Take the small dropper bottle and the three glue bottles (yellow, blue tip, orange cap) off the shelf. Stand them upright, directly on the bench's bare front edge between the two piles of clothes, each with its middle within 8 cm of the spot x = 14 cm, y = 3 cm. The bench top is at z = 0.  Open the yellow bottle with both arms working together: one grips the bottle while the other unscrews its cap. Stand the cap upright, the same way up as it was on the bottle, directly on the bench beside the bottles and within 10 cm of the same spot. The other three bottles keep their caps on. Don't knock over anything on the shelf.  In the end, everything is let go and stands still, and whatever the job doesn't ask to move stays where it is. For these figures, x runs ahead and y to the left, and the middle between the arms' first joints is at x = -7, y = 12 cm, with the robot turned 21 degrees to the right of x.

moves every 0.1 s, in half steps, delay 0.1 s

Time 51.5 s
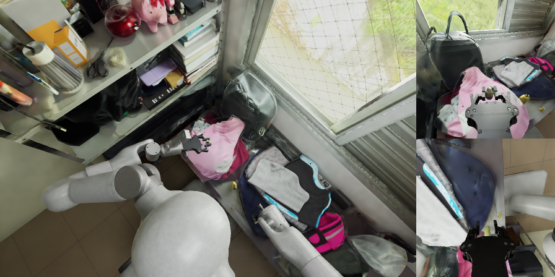C572 R563756238501600500416500445036e592644181 L506728317593528525528493404022e380682263

L517524441501506498490
L517522438501506498490
L517522438500506500490
L515522439498508499490
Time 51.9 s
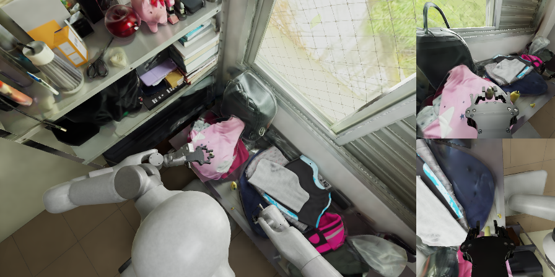C572 R563756238501600500416500445036e592644181 L509733304594528520523493403022e381684260

L515520439500508497490
L514524438500506500490
L514524438500504500490
L514528441500504500490
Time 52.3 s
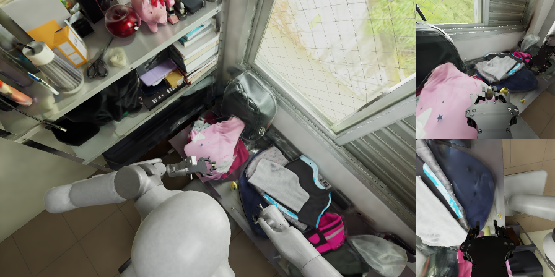C572 R563756238501600500416500445036e592644181 L512738292595528515518494402022e382685259

L514532441500506500490
L513532442500506500490
L513540448502504501490
L512548455502504501490
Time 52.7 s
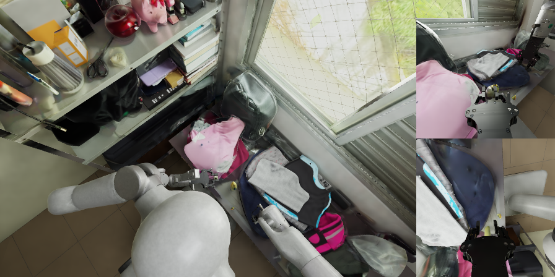C572 R563756238501600500416500445036e592644181 L515746278595530510512494401022e384689255

L513550458502504501490
L512558468503502503490e524532476
L511564478502502504490e527536478
L511566481502502504490
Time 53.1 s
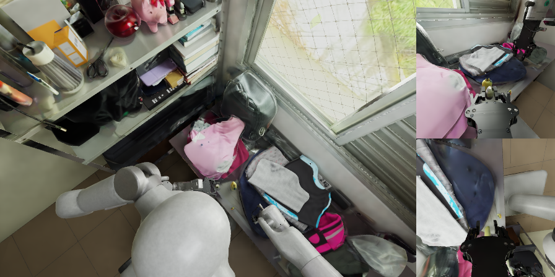C572 R563756238501600500416500445036e592644181 L517758270594532507509495401022e389695252

L512566486
L509568492503500503490
L508570499505500504490
L508570499505500504490
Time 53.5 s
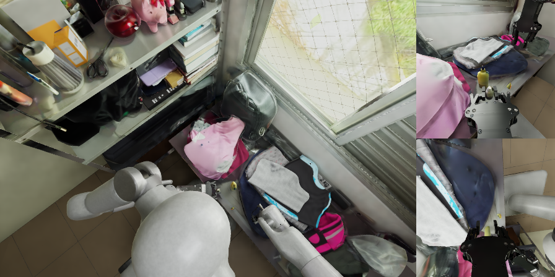C572 R563756238501600500416500445036e592644181 L518772267594535506508497400022e394702251

L509566502
L506556505502500504490
L505544507
L506536505
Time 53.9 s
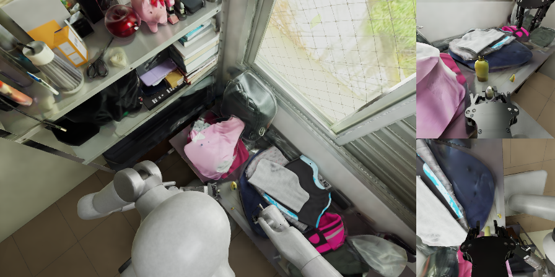C572 R563756238501600500416500445036e592644181 L519784267593537506507499400022e399708251

L505530504
L505524504502498501490
L505518504
L503512505
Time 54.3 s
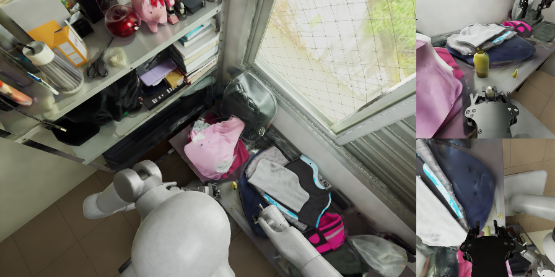C572 R563756238501600500416500445036e592644181 L520790267592538506507499400022e402711251

L500510506
L502510504
L502512504
L503512505
